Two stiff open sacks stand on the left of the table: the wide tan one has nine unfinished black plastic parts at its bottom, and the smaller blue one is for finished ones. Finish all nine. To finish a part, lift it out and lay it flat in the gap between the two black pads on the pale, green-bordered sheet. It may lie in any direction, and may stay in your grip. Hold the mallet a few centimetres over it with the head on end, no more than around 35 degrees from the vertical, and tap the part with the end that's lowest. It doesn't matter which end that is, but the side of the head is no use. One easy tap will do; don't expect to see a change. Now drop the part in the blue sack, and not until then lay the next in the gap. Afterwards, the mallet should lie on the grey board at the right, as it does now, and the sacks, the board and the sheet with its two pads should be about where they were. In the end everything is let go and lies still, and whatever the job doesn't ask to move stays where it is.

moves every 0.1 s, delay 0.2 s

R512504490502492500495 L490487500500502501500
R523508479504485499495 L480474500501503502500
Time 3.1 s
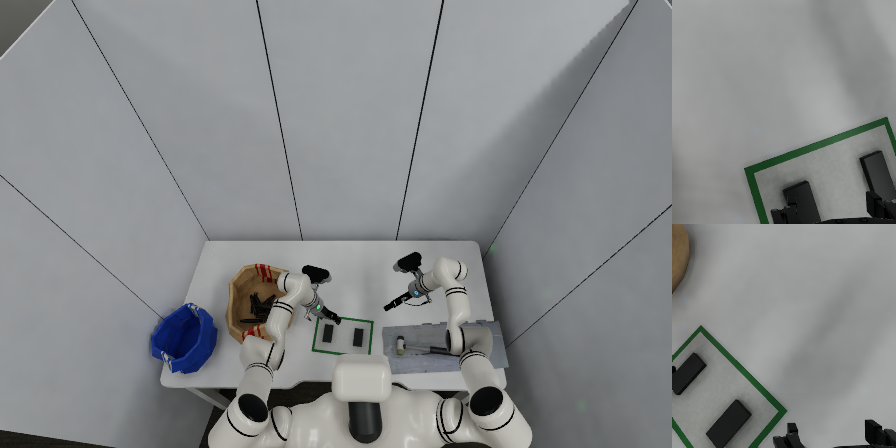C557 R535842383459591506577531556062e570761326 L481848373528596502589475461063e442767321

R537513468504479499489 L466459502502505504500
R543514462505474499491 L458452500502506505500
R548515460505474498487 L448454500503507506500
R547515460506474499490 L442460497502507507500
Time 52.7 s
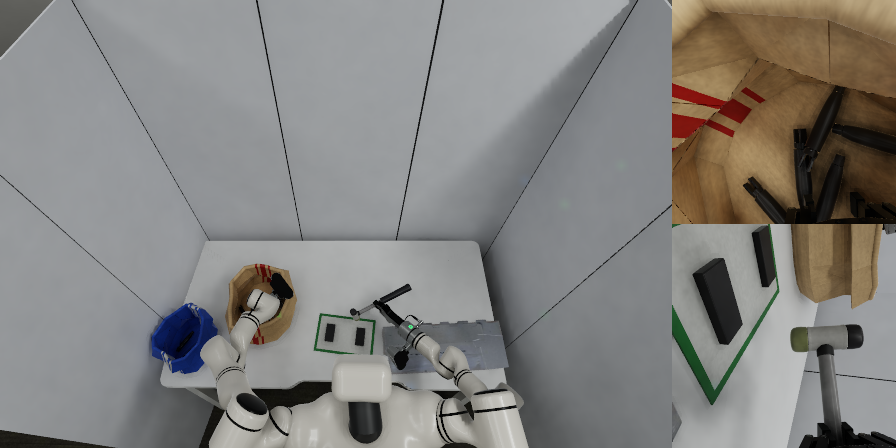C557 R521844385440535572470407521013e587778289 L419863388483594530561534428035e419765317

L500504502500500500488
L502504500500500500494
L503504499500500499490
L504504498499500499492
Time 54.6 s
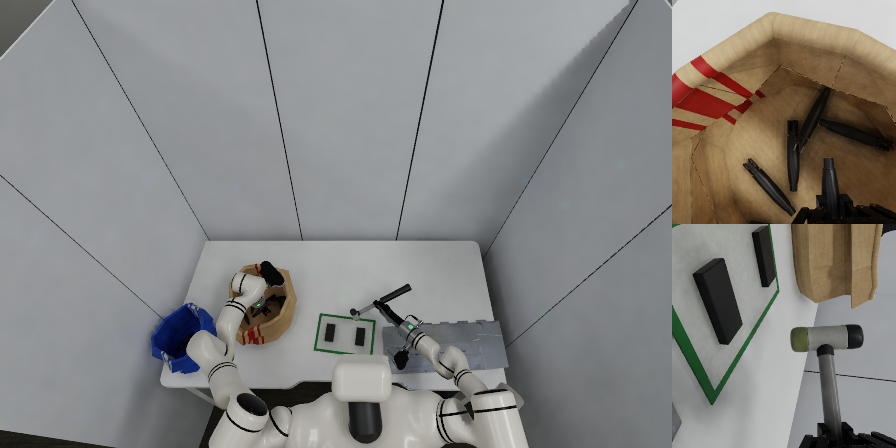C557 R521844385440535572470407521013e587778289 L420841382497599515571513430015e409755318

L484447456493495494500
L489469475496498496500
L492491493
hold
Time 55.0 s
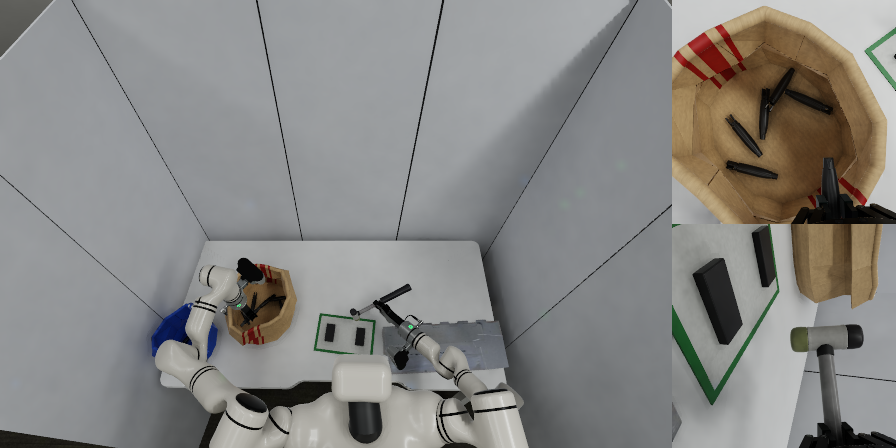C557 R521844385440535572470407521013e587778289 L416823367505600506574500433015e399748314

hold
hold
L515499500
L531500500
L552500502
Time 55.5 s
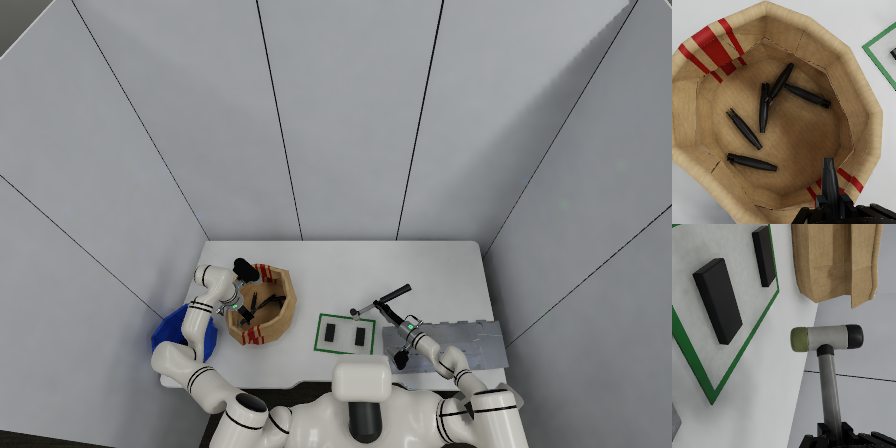C557 R521844385440535572470407521013e587778289 L416822366505600505576499435015e399748314

L563499502
L570501502
L569503502
L568509501
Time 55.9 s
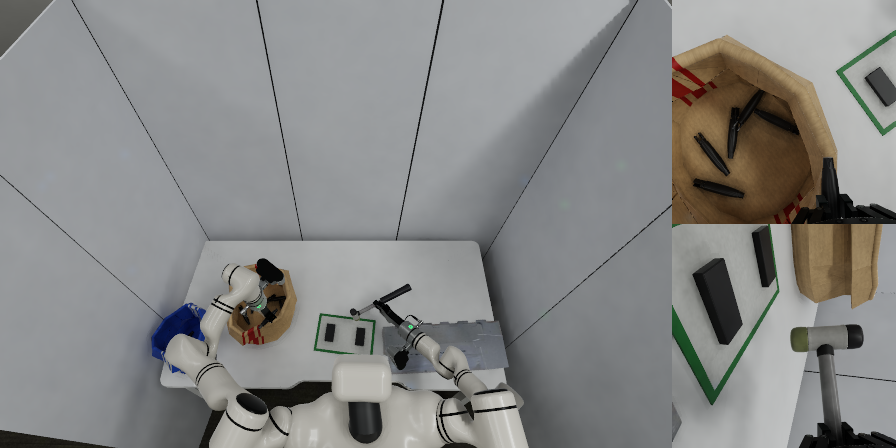C557 R521844385440535572470407521013e587778289 L435822365505600504576499435015e405751318

L568514501
L565523501
L562530501501501500500
L555539500
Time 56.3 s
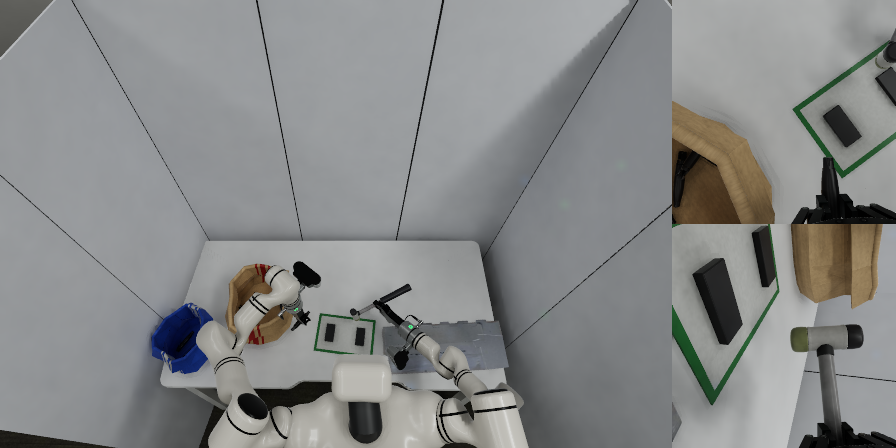C557 R521844385440535572470407521013e587778289 L461827365505600505575500434015e420756325

L552544499
L546548498
L545549498
L533544498
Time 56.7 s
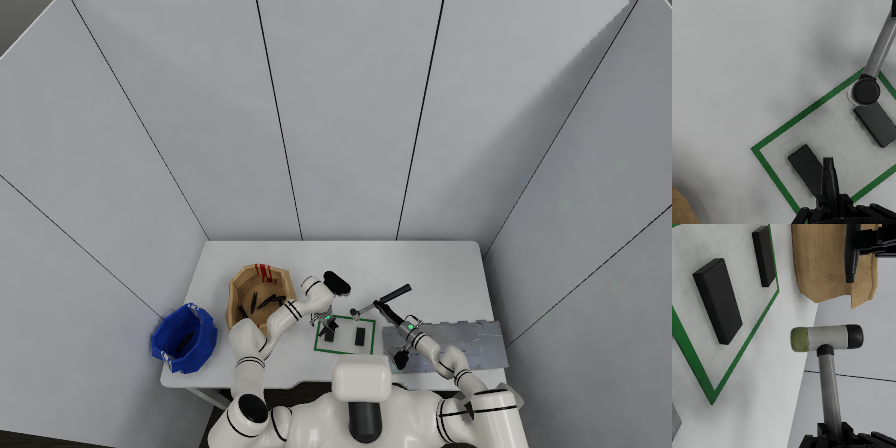C557 R521844385440535572470407521013e587778289 L481844364504600506576501435015e438762326

L521539498
R491501497499499501490 L509527499
R482503495 L505516499
R476503494498498501490 L504510501
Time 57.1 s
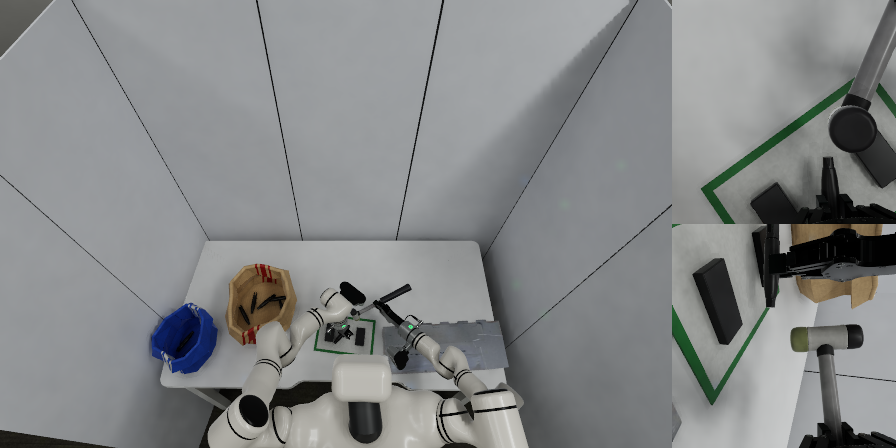C557 R520844385440536571470407522013e586778289 L492863363504600505575500434015e452764324

R475504493498497501490e491501506 L503509500
R486502497 L503505500e503495503
R497500500 L503502500e500496503
L502500501
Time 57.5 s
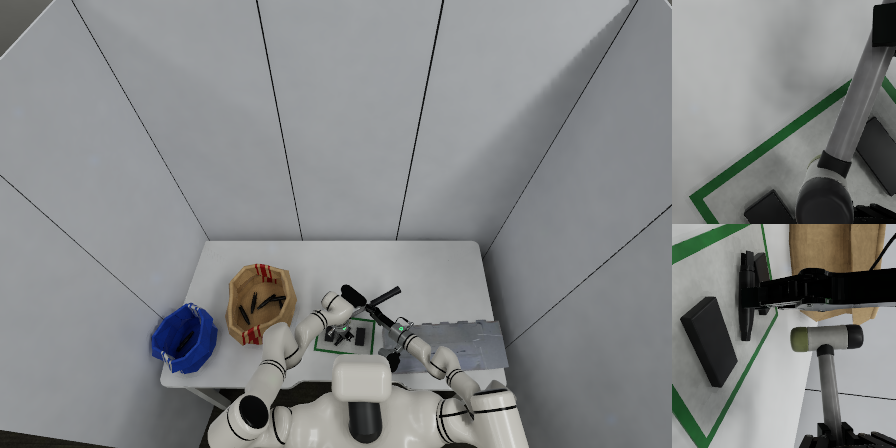C557 R511845383437536569471407522013e583779290 L492866364504600505575501434015e456763323

hold
hold
hold
hold
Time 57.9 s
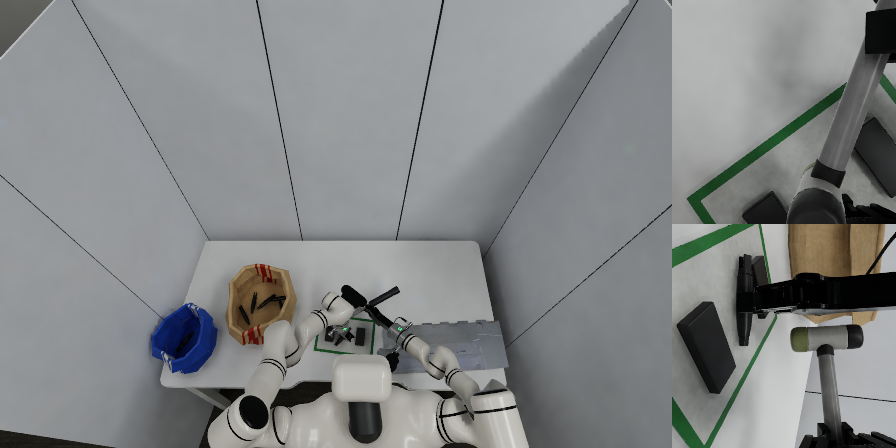C557 R511845383437536569471407522013e583779291 L492866364504600505575500434015e456762324

hold
R506521495497501495490
R512543489493502489490
R501512496498501497490
R484466507506498509490
R487471506505498507490
R498492503
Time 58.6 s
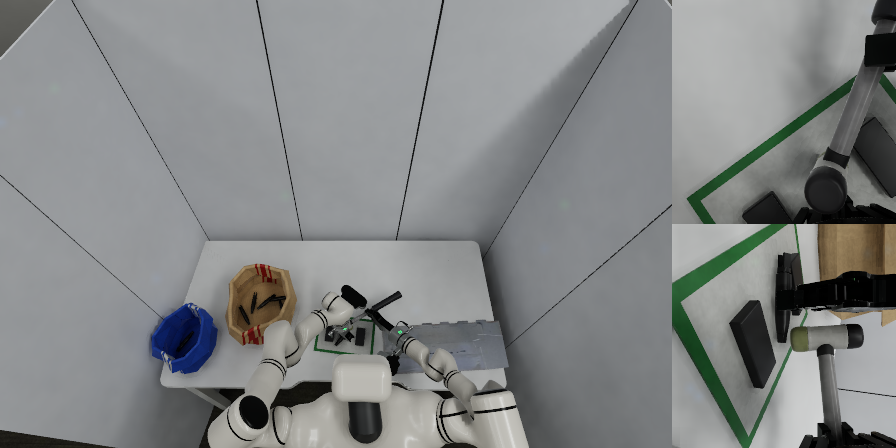C557 R512850382440541569468409525013e582779290 L492866364504600505575500434015e456762324

R503503500
hold
hold
hold
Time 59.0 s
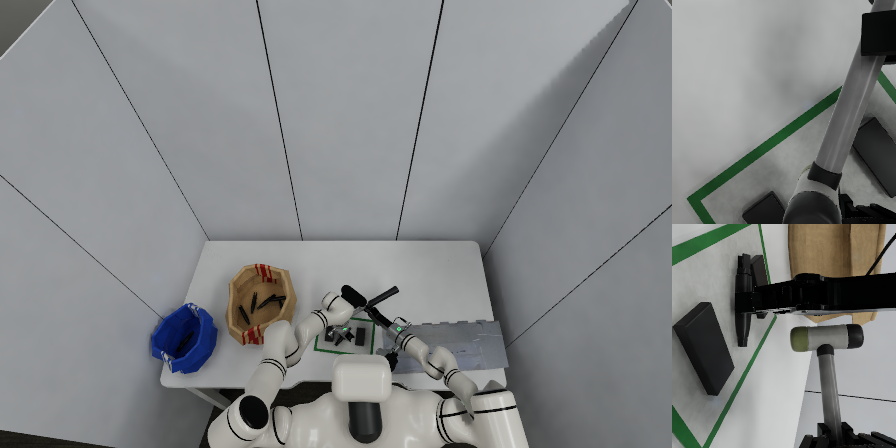C557 R510845383437536569471407522013e582779290 L492866364504600505575500434015e454762324

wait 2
R507500502 L498484500
R514498504501502500490 L495468500
R524496508502503499490 L481452501
R529496509502503500490 L469443501
R520498507 L461440501
R508501502 L458441500
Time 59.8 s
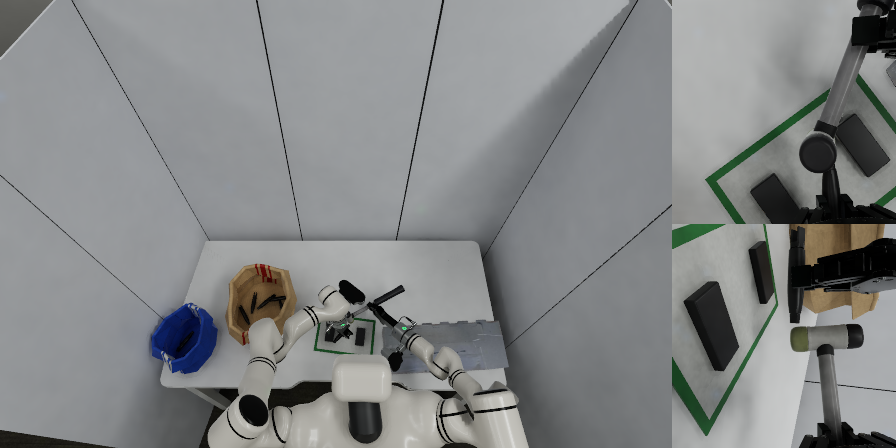C557 R518844385439535572471407521013e585779289 L488848362505600505575499434015e442760326

L452447498
L447452497501498501500
L438463496502495502500
L433472495502493503500
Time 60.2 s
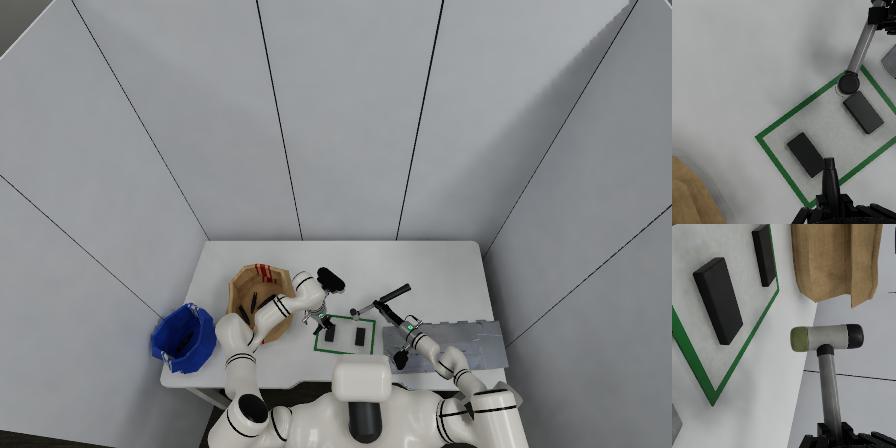C557 R520844386440535572471407521013e586778289 L470826362506600505575499434015e423755327

L428485493502491503500
L428493494502491503500
L427498492502490503500
L428499493503490503500
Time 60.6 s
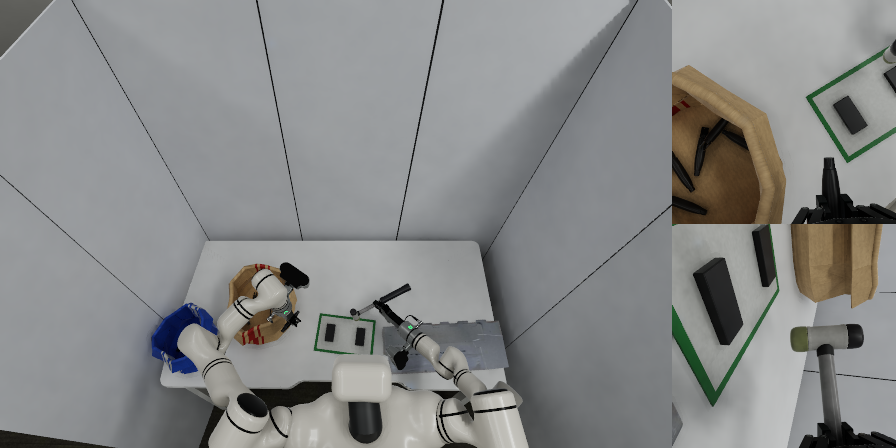C557 R520844386440535572471407521013e586778289 L447818361503600508581503441015e407750320

L427500491502490503500
L428500491502490503500
L427501491502489503500
L428501491502489503500
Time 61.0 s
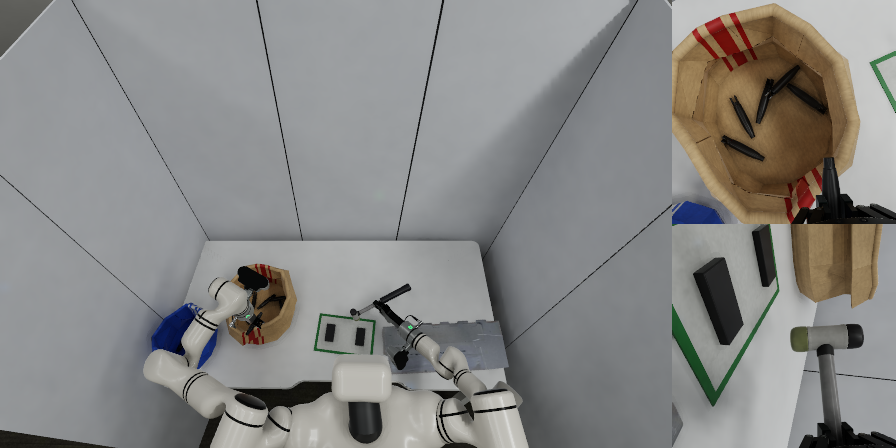C557 R521844386440535572471407521013e586778289 L414817359498599513588508454015e392747304

L428500491502489503500
L429500491502490502500
L430502491502490502500
L431503491502489502500e497498491
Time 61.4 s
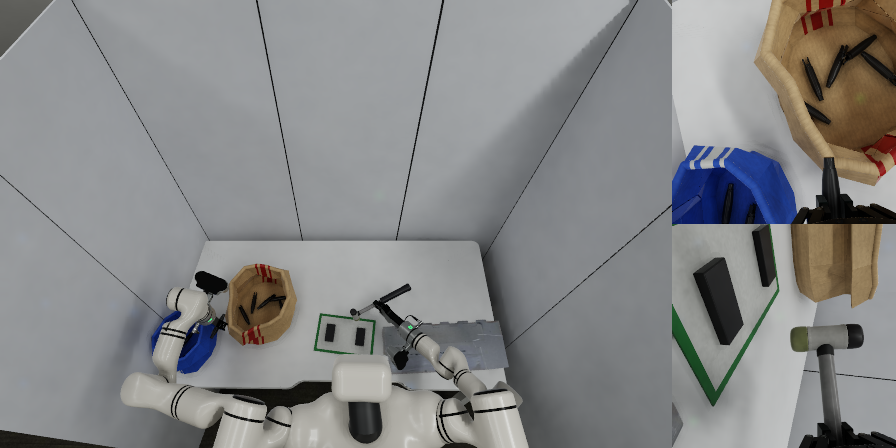C557 R521844386440535572471407521013e586778289 L389818358493599516593512465015e386743295

L445517494502492501500e502506498
L459533495501495501500
L482525497500497500516
L497508501500499500516
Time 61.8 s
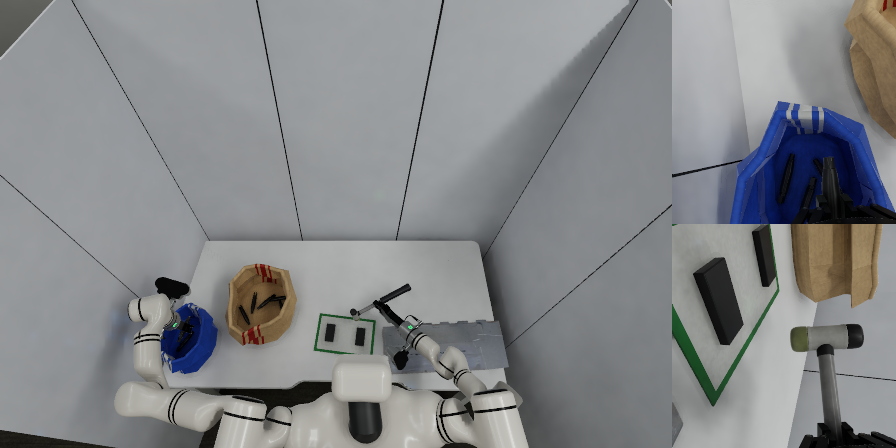C557 R521844386440535572471407521013e586778289 L363822356489598518596515476015e385743291

L502500504501501500511
hold
hold
hold
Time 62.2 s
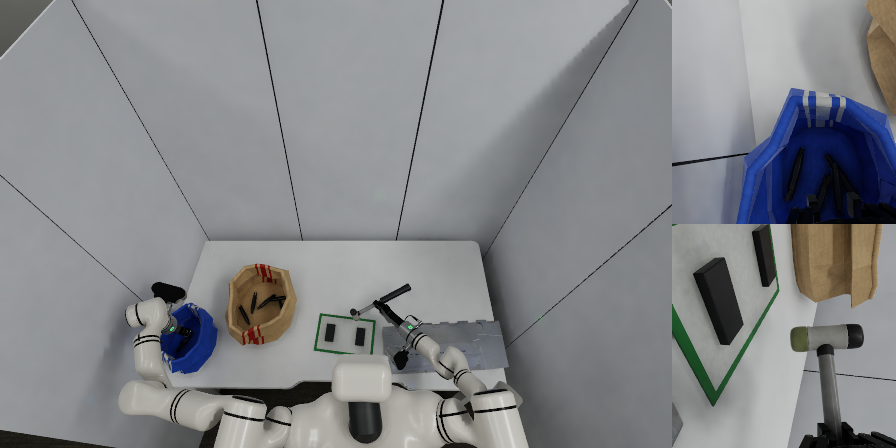C557 R521844386440535572471407521013e586778289 L360826356489598517596515478030e386744292

hold
hold
hold
L511493507
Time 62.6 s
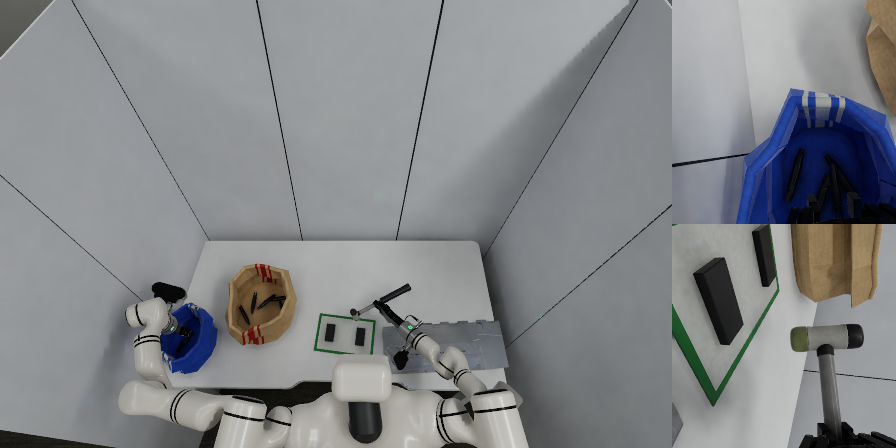C557 R521844386440535572471407521013e586778289 L360827356489598518596515477030e386745292

L522487513
L539486522503497500500
L549488527506493501500
L558498529508491500500
L558506528510488500500
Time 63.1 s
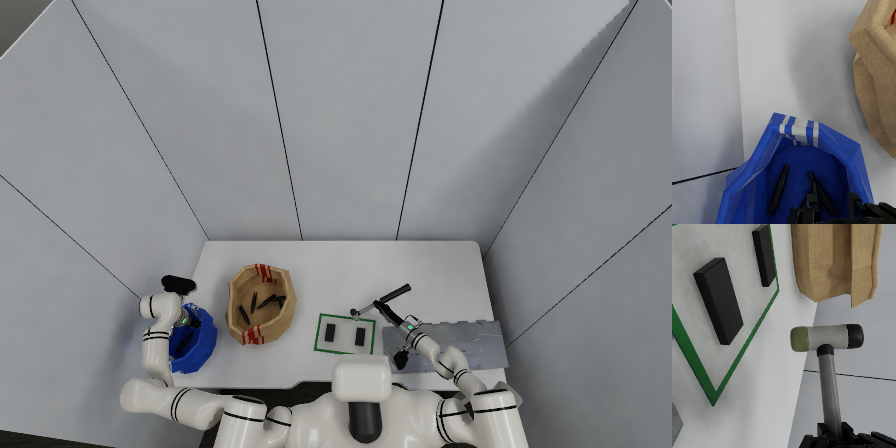C557 R521844386440535572471407521013e586778289 L372822362488597520597516484030e387746293

L560510527511488500500
L561510527512488500500
L558515530512488500500
L555520531511488500500
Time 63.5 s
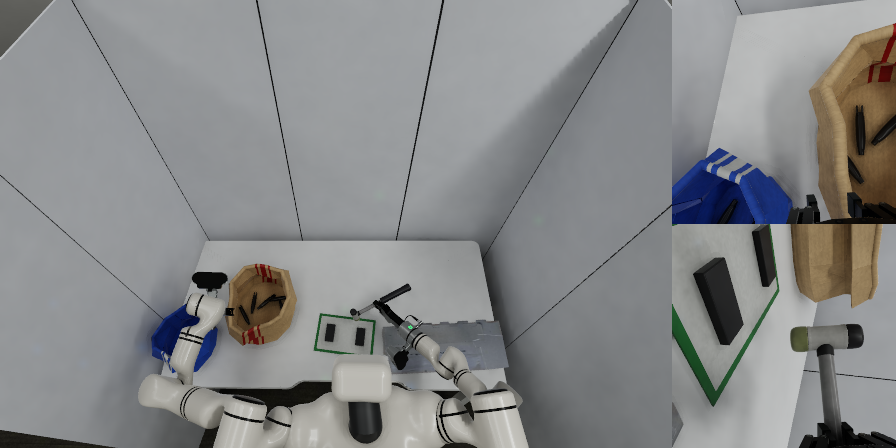C557 R521844386440535572471407521013e586778289 L395824372482593532598517507030e393755297

L538535531508491500500
L521549531506495500500
L500557524502497500500
L492558522
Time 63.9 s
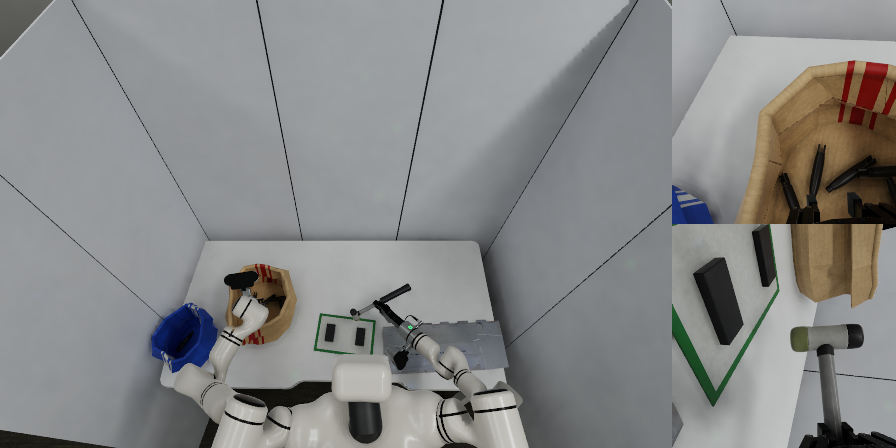C557 R521844386440535572471407521013e586778289 L413836384476588541596514525030e407767303

L491533512
L499508504
L502499503
hold
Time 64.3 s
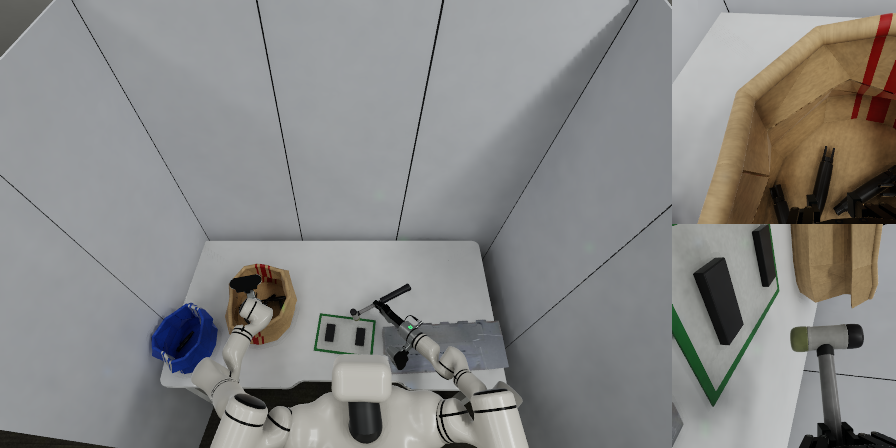C557 R521844386440535572471407521013e586778289 L410853391476588542595514526030e414770306

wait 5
L497508505
L494517509
L494520510
L495520511
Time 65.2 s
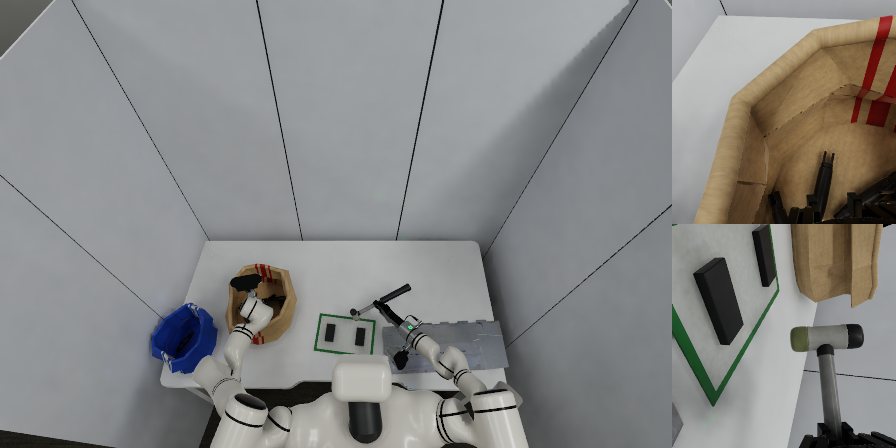C557 R521844386440535572471407521013e586778289 L410856392476587542595514526030e416770308

L497516509
L499511506
L500506505500500500489e503494510
L500504503500499500489e500494508
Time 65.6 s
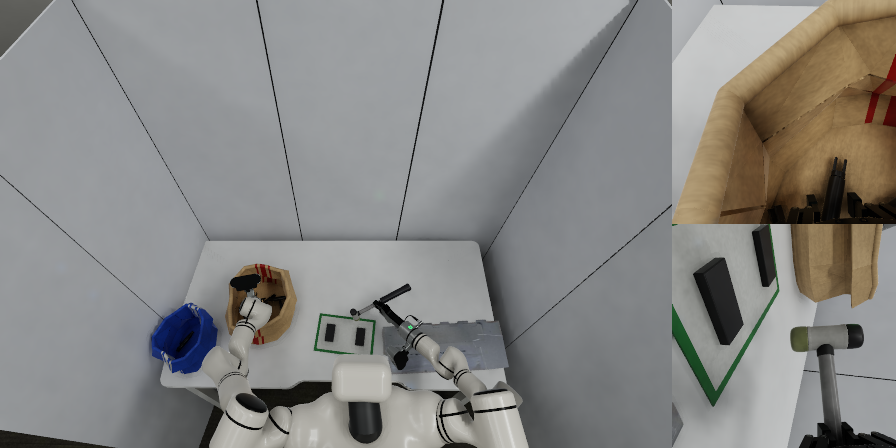C557 R521844386440535572471407521013e586778289 L407864396475587542596514526030e420769313

L498501502500499499485
L497500500500500500490
L498500500500499500494
hold
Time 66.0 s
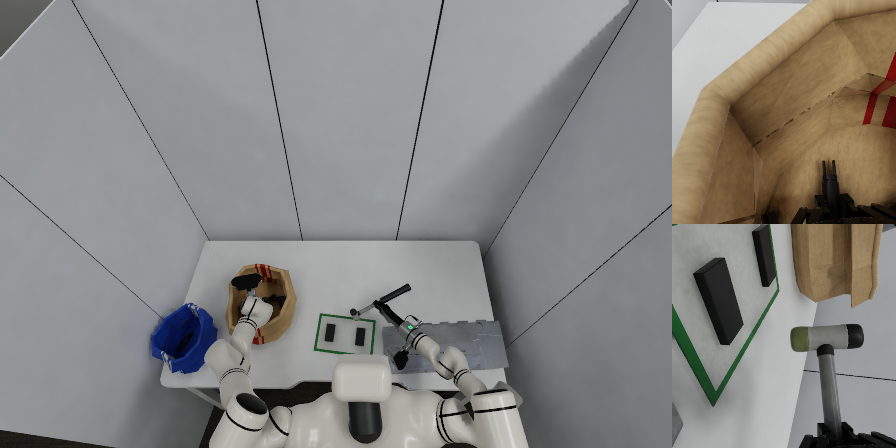C557 R521844386440535572471407521013e586778289 L408865397476588542596514526015e421767316

hold
hold
L500500500500500500506
L506487493499503500500
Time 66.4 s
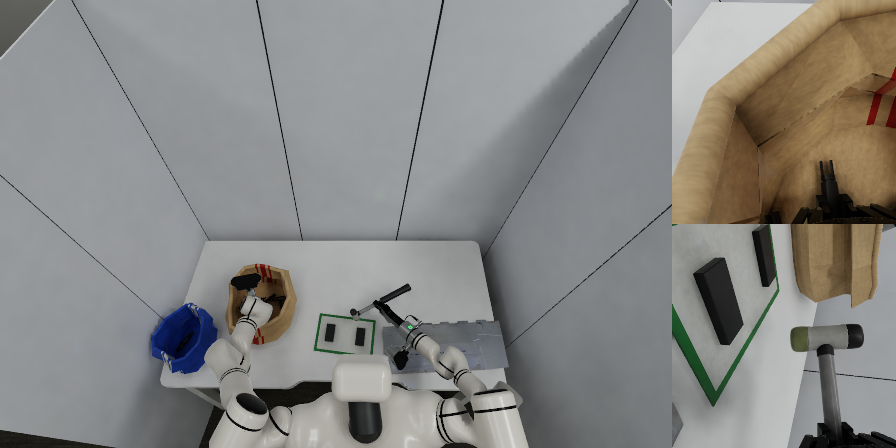C557 R521844386440535572471407521013e586778289 L407865397475588541595514526015e421767315

L512474487498505500500
L517462480493516499500
L521456473487526499500
L512453470486528499500
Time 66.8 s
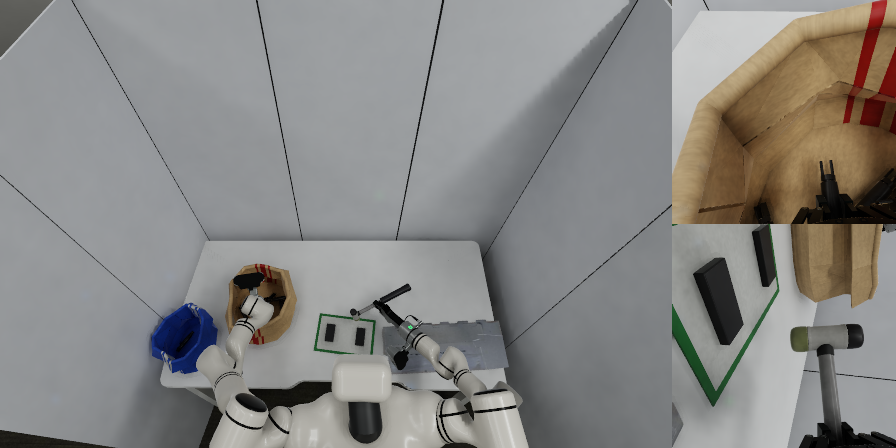C557 R521844386440535572471407521013e586778289 L413857394480589541598514517015e415766312

L501454468486529499500
L490455466486528499500
L488455466486528499500
L488454466486529499500
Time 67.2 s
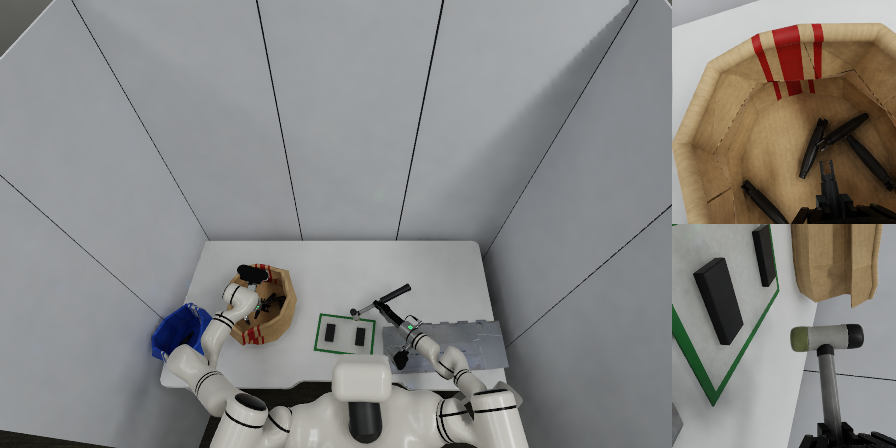C557 R521844386440535572471407521013e586778289 L419840380497597526595511471015e401755311

L488454467486529499500
L490473481492515500500
L495490496
hold
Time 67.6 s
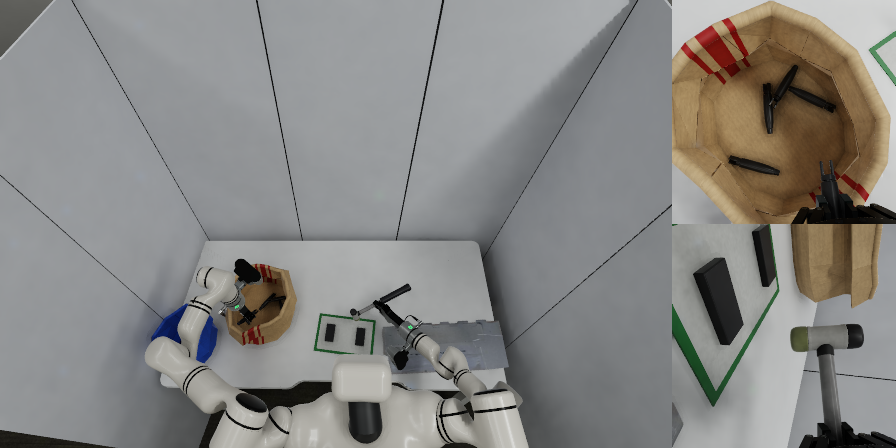C557 R521844386440535572471407521013e586778289 L415823367505600506575501434015e395742313

hold
hold
L516499499503500498500
L533497500506500495500
L551497500508501492500
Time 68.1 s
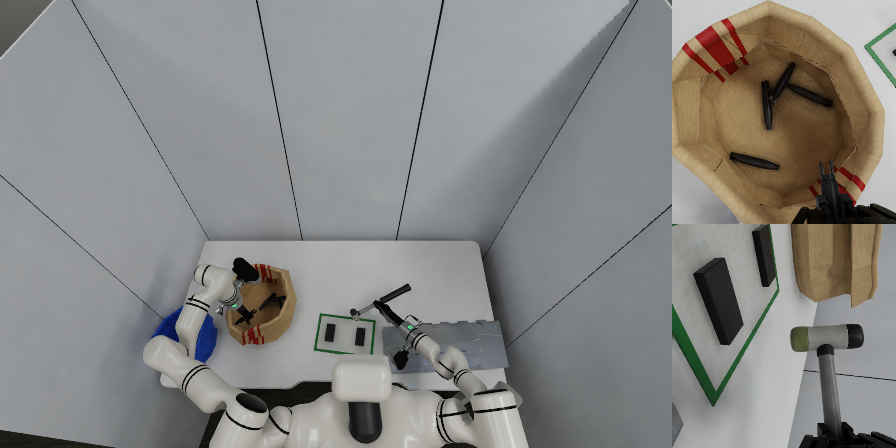C557 R521844386440535572471407521013e586778289 L415821367505600506575500434015e394741312

L562497499510501491500
L568499498511502491500
L568502498511502491500
L567510499510501492500
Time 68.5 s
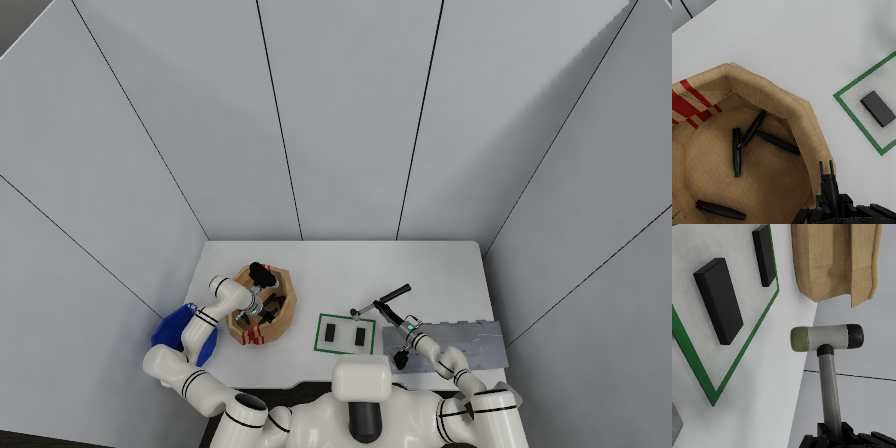C557 R521844386440535572471407521013e586778289 L436819366516597519575500434015e394747309

L567515499509501492500
L564524499507502493500
L561533499505501495500e537541495
L553542499502500497500e541539494
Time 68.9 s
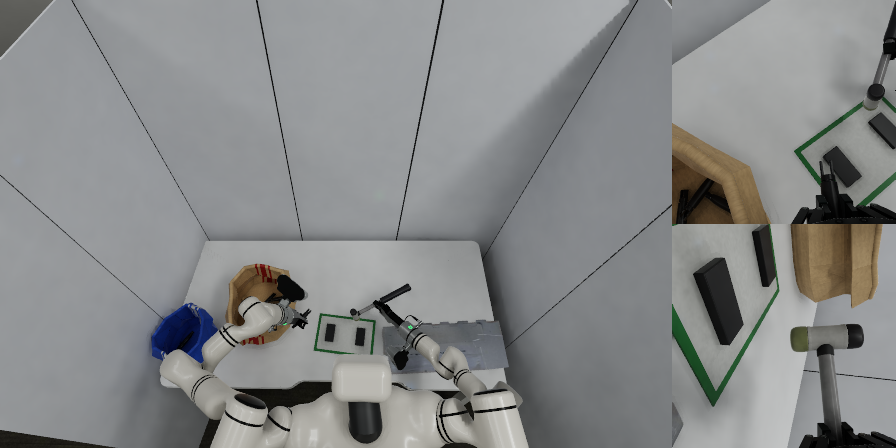C557 R521844386440535572471407521013e586778289 L466826365527591532575501434015e403760307

L550549497500500497500
L544552498
L542553498
L531547498
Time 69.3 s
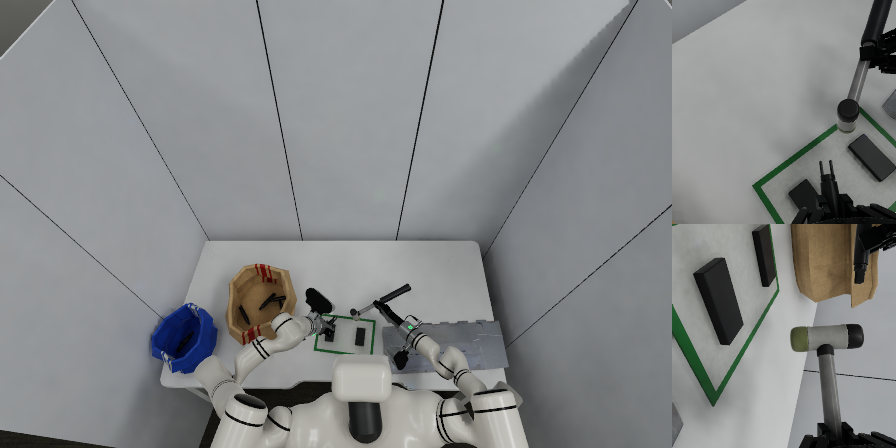C557 R521844386440535572471407521013e586778289 L482843365529589534575501434015e416772305

L522541498
R491501498499499500490 L511529499
R482502495498498500490 L506518499e503498505
R474500494498497501490 L503510500e498496507
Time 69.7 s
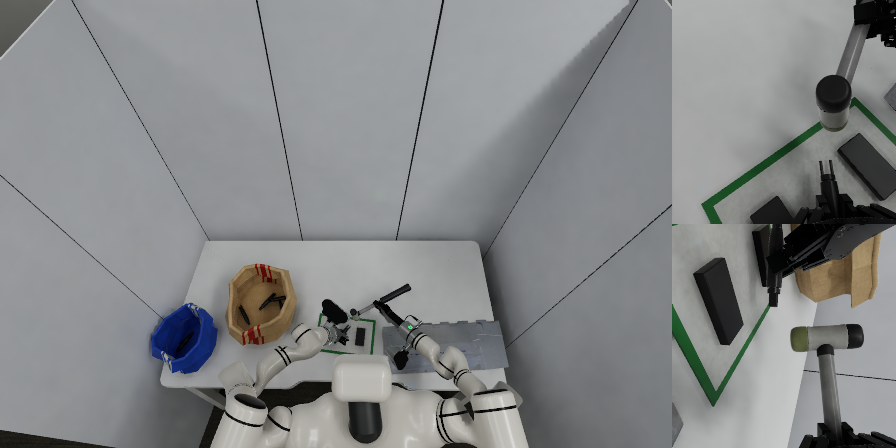C557 R520845385440536572471407522013e586778290 L493863364529590533575500434015e427777303

R473499494499497501490 L499508502
R484500497 L499505502
R494500499
hold
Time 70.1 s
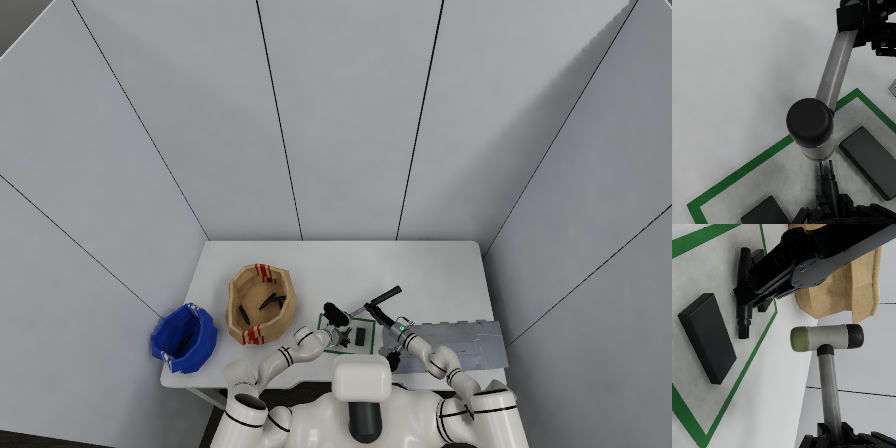C557 R511845383437536569471407523013e583779291 L493866364530589534575500434015e428777305

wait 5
R506520495497501495490
R512541489494502490490
R501511496498500498490
R486467508505498509490
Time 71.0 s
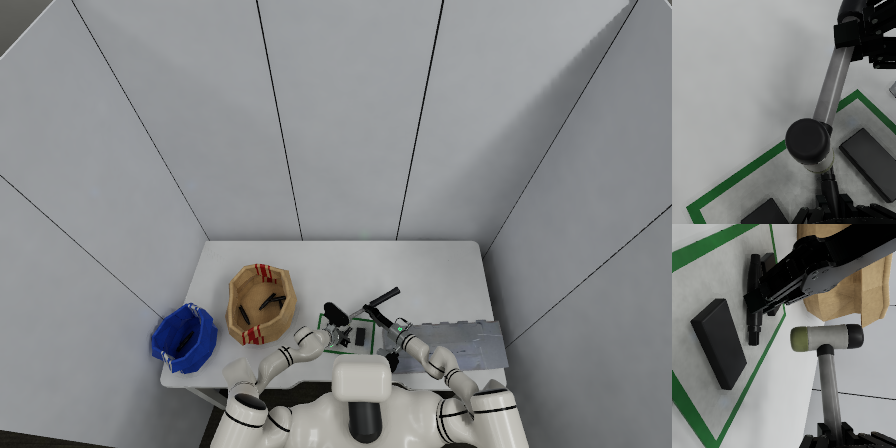C557 R513850382440541568467409525013e582779291 L493866364530589534575500434015e428777305

R488469508505498507490
R499491503
R503503499
R502502499
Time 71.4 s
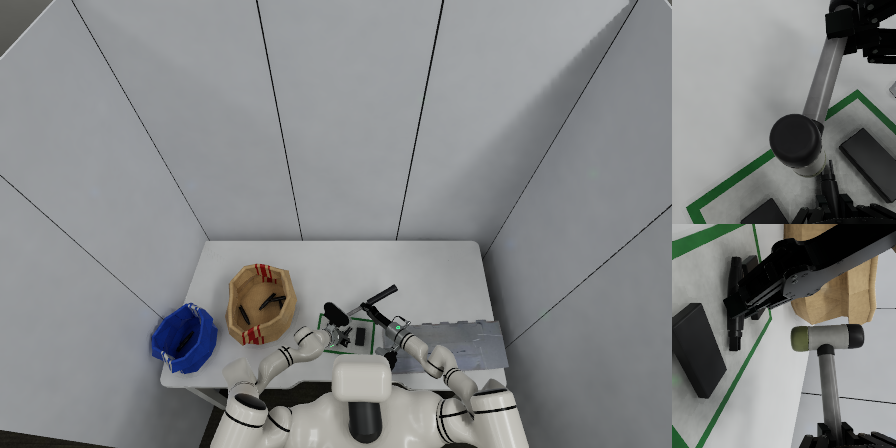C557 R509844384437536569471407522013e582779291 L493866364530589534575500434015e428777305

R502502499
R502502499
R502501500
R502501500
R501501499
hold
hold
R501502499
R501501499
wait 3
R501501500
hold
hold
R508500502500501500490 L497486498
R515499504501502500490 L494471498
R525497508502503499490 L485453501
R530496510502504499490 L475444499
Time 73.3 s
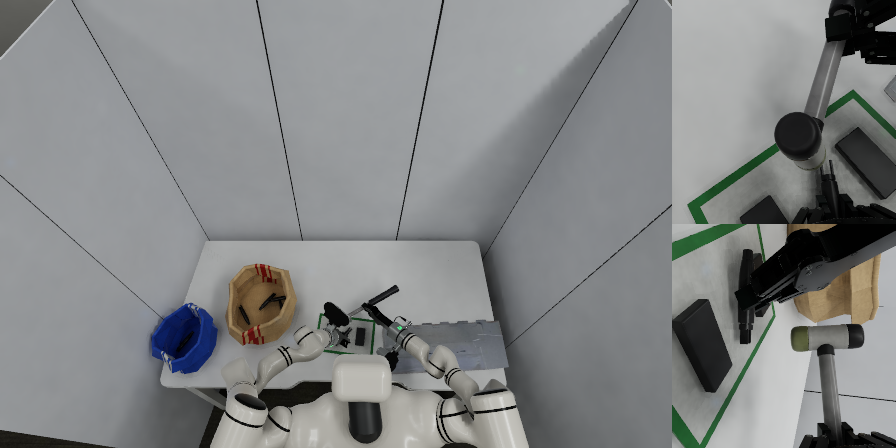C557 R513844384438536570471407522013e584779290 L493861364530589533575500433015e425775305

R521498507 L467441499
R507500501 L464443498
L459446497
L457448496501501502500
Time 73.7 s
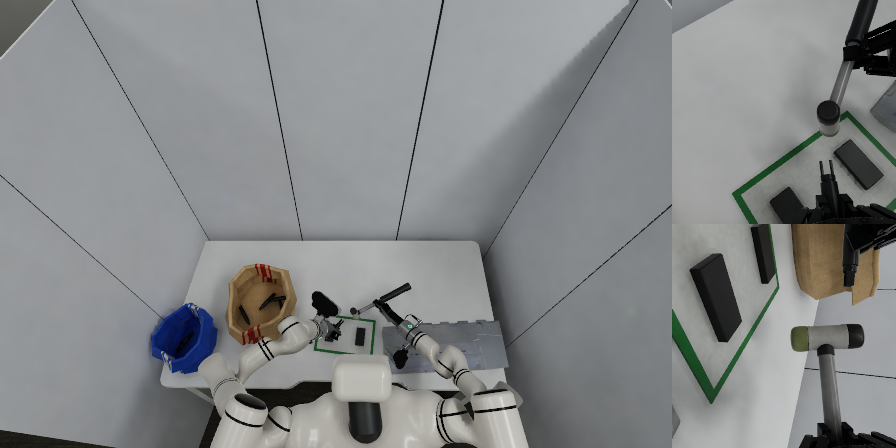C557 R521844386441535573471407522013e586778289 L484840363531589533575499434015e414769307

L448457495500501504500
L442464494498501506500
L434476493497500508500
L432484493498500508500
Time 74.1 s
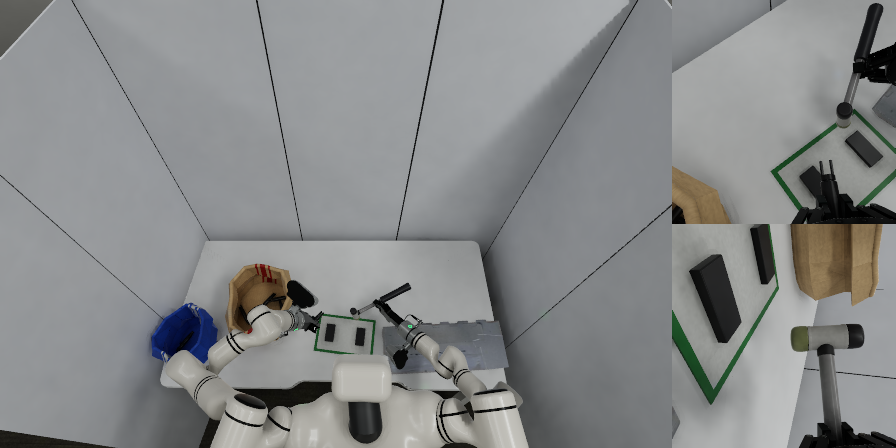C557 R521844386441535573471407522013e586778289 L464818362528590532574501433015e398756305

L429494491497499508500
L428499492496499509500
L429500492496499509500
L430500493496499509500e490486480
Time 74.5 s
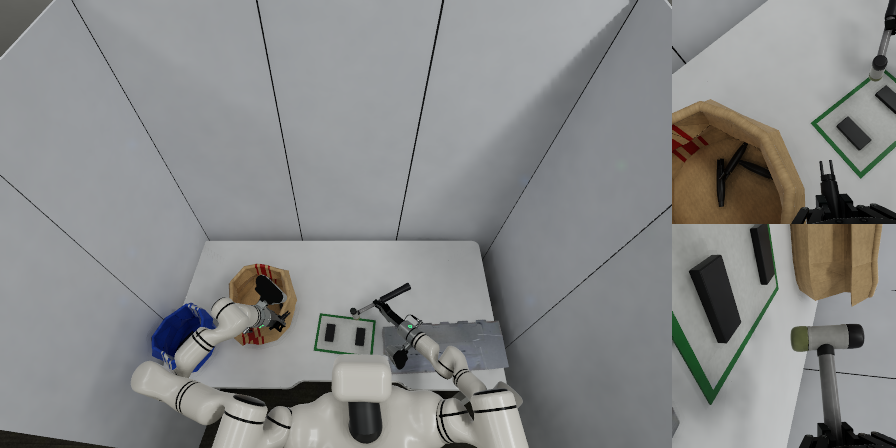C557 R521844386441535573471407521013e586778289 L440814361520594529572506431015e388745299

L430501492496498508500e492489482
L432501490496499508500
L431500490496499508500
L431500492497499508500
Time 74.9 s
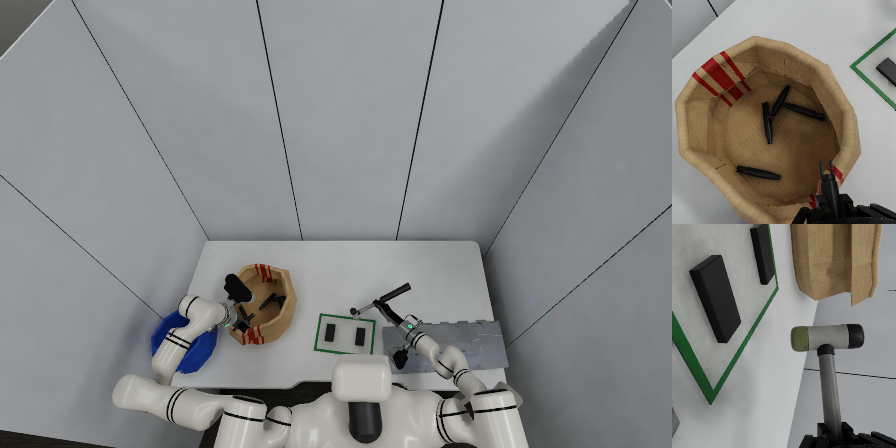C557 R521844386441535573471407521013e586778289 L408814359507597524570513430015e383738291

L431500492497499509500
L433499492497499508500
L437505493497499507500
Re503498504 L441512495497499507500
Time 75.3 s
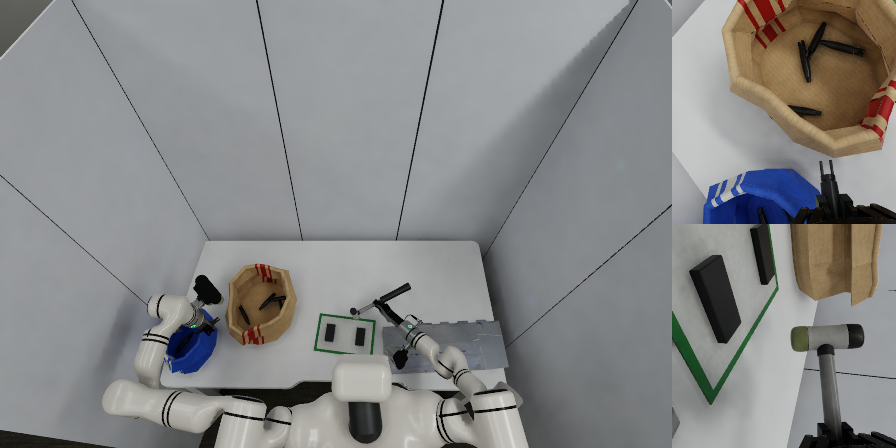C557 R521844386441535572471407521013e586778289 L383814357497598520568517428015e382734289

Re503498504 L460526498499499504500
R503499504 L476538501
R503499503 L492527500500500500521
R502499502 L500509501500499500521
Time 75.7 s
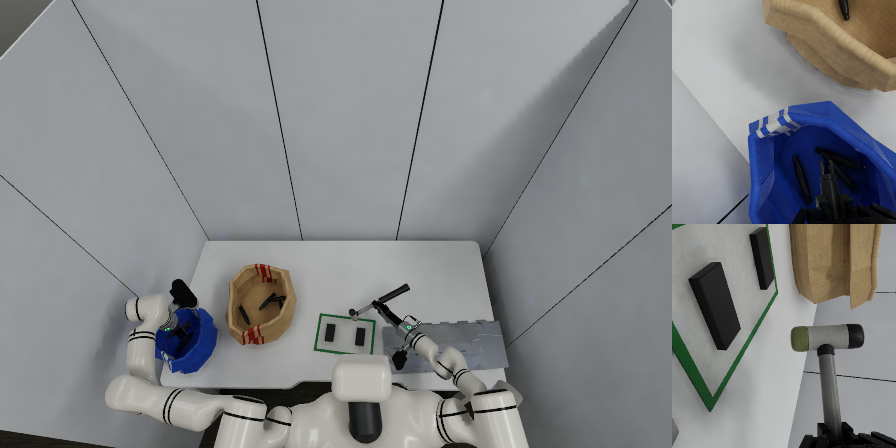C557 R520844386440535572471407522013e587778290 L361824356489598518567521428015e383735291

R502499502 L502500503500500500514
R502499502
R502499502
hold
